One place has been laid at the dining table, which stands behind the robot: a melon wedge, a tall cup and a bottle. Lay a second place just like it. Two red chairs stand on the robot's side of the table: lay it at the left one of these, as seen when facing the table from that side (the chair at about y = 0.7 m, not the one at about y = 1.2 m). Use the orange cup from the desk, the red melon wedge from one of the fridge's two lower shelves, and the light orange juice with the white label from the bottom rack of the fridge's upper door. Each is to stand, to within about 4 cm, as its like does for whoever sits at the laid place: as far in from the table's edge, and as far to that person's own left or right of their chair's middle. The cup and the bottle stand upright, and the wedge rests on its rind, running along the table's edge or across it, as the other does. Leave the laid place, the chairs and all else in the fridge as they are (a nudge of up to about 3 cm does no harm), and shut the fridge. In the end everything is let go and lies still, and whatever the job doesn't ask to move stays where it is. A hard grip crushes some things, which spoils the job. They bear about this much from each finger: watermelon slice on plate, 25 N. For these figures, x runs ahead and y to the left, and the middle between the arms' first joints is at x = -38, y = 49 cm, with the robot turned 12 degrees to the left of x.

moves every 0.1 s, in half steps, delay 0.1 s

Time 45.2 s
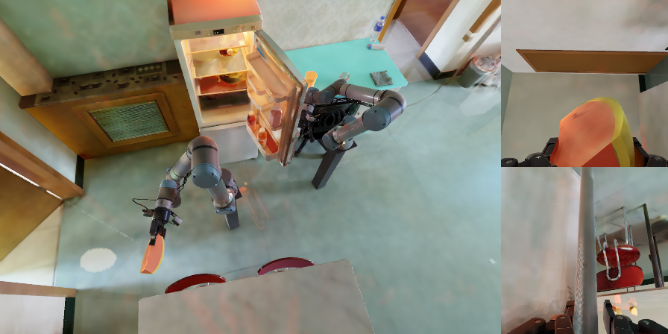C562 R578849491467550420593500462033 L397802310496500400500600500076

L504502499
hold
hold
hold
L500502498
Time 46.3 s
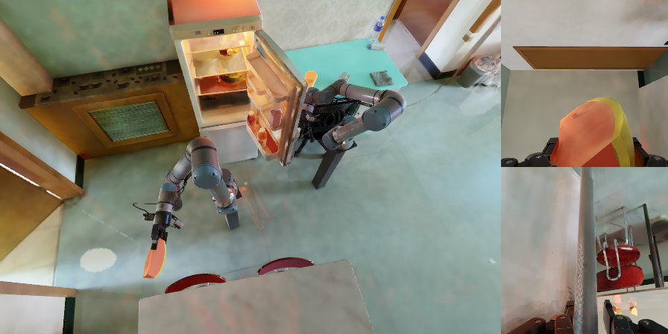C562 R578849491467550420593500462033 L400804305498500400502600500076

L563542365504494493500
L584552348506492493500
L608560335506492491500
L635570327508492492500
L665580322510492492500
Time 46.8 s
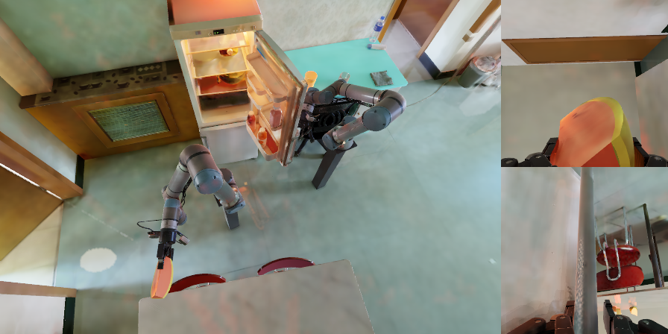C562 R578849491467550420593500462033 L410810285502502400506600503076

L634564364507494496500
L656572367509492496500
L681580371509492496500
L721592368511490497500
L683576398509494498500
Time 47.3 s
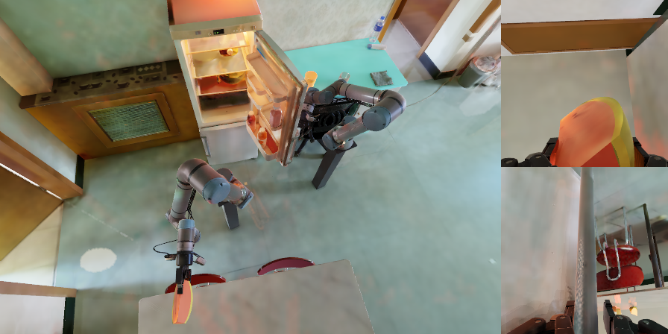C562 R578849491467550420593500462033 L434821262506507400509599508076

L712584407508492500500
L736590419510492500500
L691572441508494502500
L722584451508494502500
L745592467509492504500
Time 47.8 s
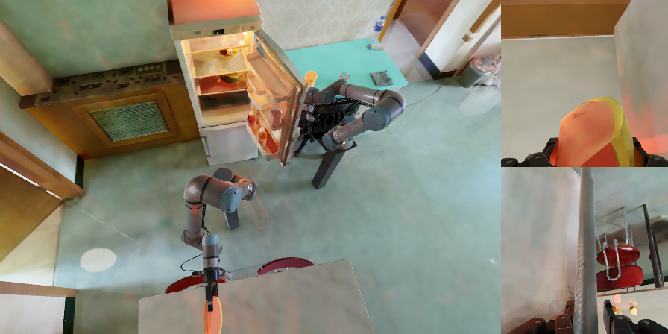C562 R578849491467550420593500462033 L466834248510513401509599514076

L699574478507494504500
L726582493507494504500
L740588511507494506500
L694570514505494505500
L711578530505494505500
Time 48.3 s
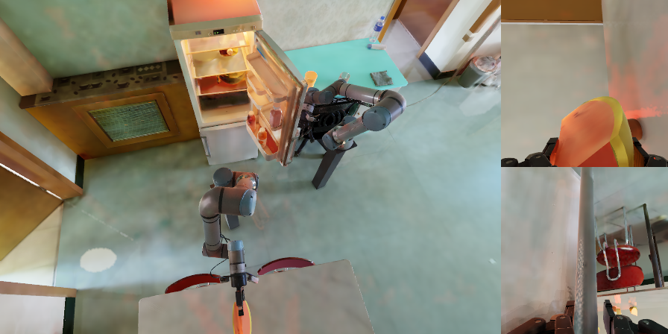C562 R578849491467550420593500462033 L499846245513517402506598518076

L717580548504494507500
L729584566504492507500
L682566556502494507500
L675566567502494507500
L664562572502496507500
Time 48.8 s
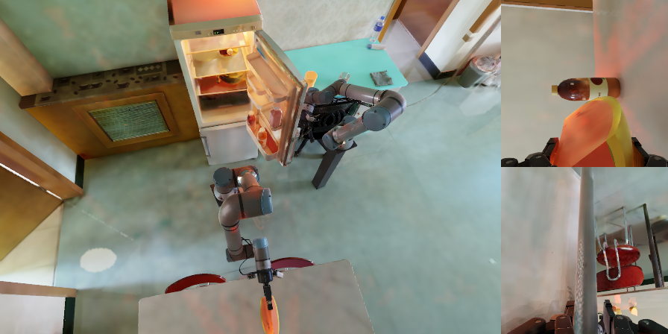C562 R578849491467550420593500462033 L531858252516521404501598521076

L656560579501496506500
L644554578501496506500
L617546569501496506500
L586534554
L555522536
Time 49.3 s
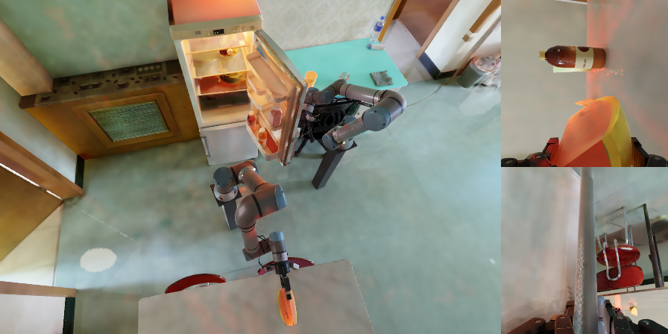C562 R578849491467550420593500462033 L553867263518522404497597522076

L530512520
L516506510
L507504504
hold
hold
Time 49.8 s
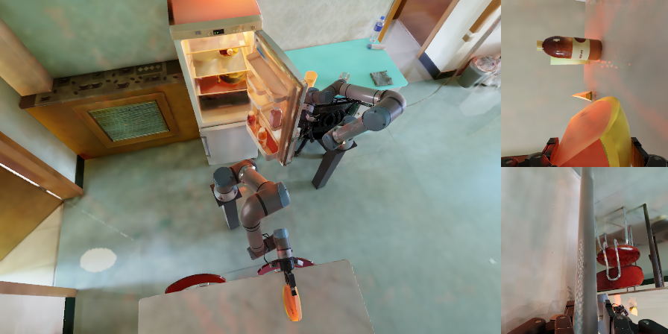C562 R578849491467550420593500462033 L558869266518523404496597523076

hold
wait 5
L502510499
L506522499
L509534498
L511536498500498500500
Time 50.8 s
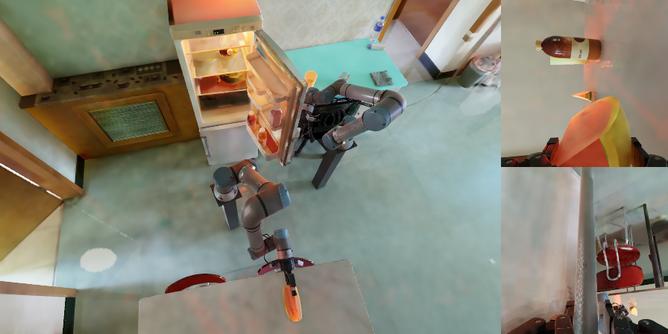C562 R578849491467550420593500462033 L559870266518523404496597522076

L511540498502498500500
L511542498504498501500
L511542497506498501500
L509544496514498503500
L508544494522498503500
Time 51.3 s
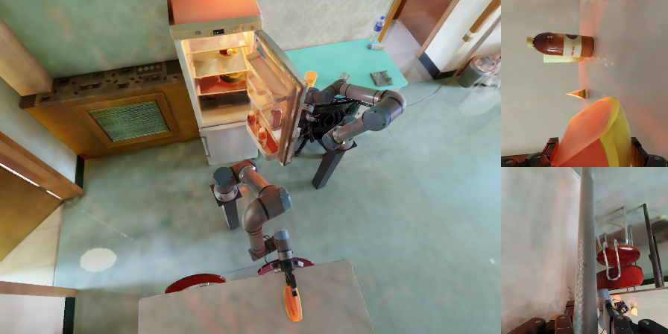C562 R578849491467550420593500462033 L560876266519524405496597523076

L505534495520498503500
L503522495514498501500
L501506496508500502512
L500500498504500501512
L500508502516500504512
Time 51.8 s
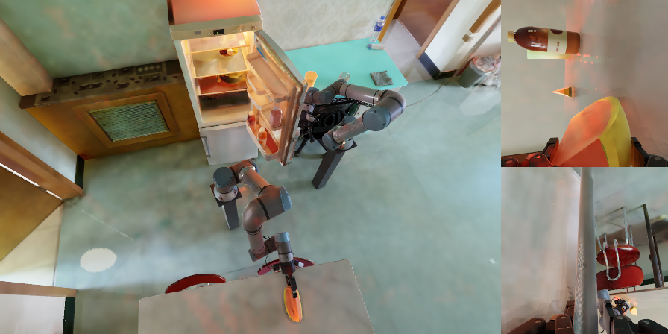C562 R578849491467550420593500462033 L561881265519532407494595531076

L499516506527500507512
L496516517527500507500
L493514529521500505500
L491508539514500503500
L491504539508500502500
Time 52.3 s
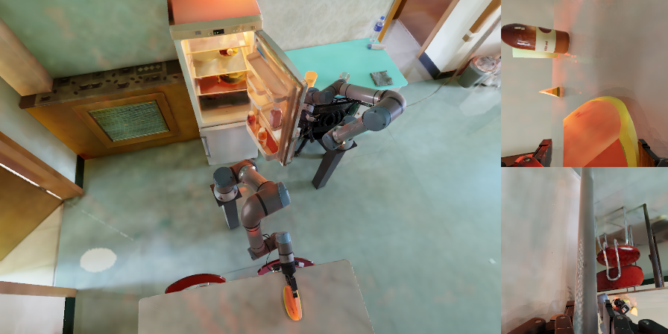C562 R578849491467550420593500462033 L561883267518542411492591541088

L492494541
L492488541
L492482543
L492480543
L491478545
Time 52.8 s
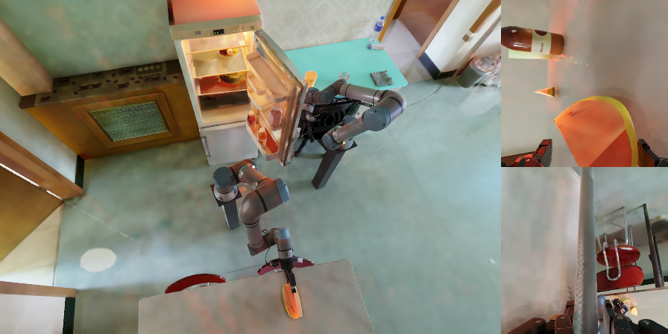C562 R578849491467550420593500462033 L559882273518544412491590543088

L492478541
L487458563
L483436586
L478418608
L477404622
